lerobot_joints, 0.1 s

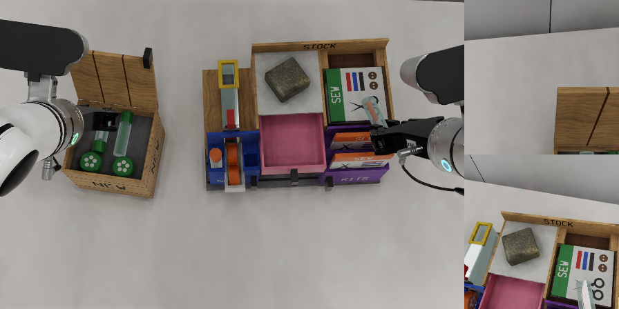R joints 50 59 -134 -105 73 54 43, 412 -168 195, 40 25 -88, 34 -93 -11, 16. L joints -37 -101 98 97 -31 -95 -30, 436 206 144, 43 -4 -90, -10 -100 0, 24. Camera 165 10 905, 28 1 -96, 5 -100 0
{"right_j1.pos": 50.4, "right_j2.pos": 59.0, "right_j3.pos": -134.5, "right_j4.pos": -104.9, "right_j5.pos": 72.9, "right_j6.pos": 53.9, "right_j7.pos": 42.9, "right_grip.pos": 26, "left_j1.pos": -37.1, "left_j2.pos": -100.8, "left_j3.pos": 97.6, "left_j4.pos": 97.0, "left_j5.pos": -31.0, "left_j6.pos": -94.5, "left_j7.pos": -29.7, "left_grip.pos": 39}

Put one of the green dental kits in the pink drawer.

{"right_j1.pos": 50.4, "right_j2.pos": 59.0, "right_j3.pos": -134.5, "right_j4.pos": -104.9, "right_j5.pos": 72.9, "right_j6.pos": 53.9, "right_j7.pos": 42.8, "right_grip.pos": 0, "left_j1.pos": -34.6, "left_j2.pos": -103.0, "left_j3.pos": 100.2, "left_j4.pos": 93.7, "left_j5.pos": -28.5, "left_j6.pos": -89.4, "left_j7.pos": -28.8, "left_grip.pos": 38}
